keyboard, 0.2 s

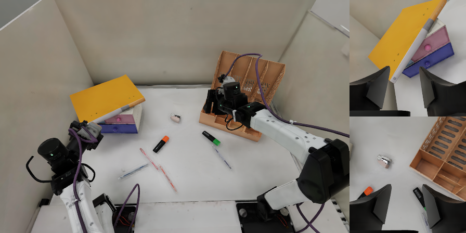R 168 596 532, -27 55 79, 96 23 16, 56. L -324 557 393, 22 8 97, 81 55 -23, 56. Camera 795, 0 78 62, 100 0 0

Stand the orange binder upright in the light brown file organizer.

R> a56 r5 w4 i2 e4 j10 x1 L> a28 f4 s1 i5 j14 x1
